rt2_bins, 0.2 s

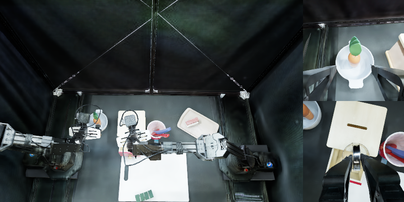R 100 95 204, 55 15 -82, 26 -97 0, 12. L 163 318 135, 71 -5 -70, -7 -100 -1, 63. Camera -218 20 1235, 43 -2 -90, 1 -100 2

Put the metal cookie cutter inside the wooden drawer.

0 124 132 126 128 128 131 255 128 128 128 128 128 128 0
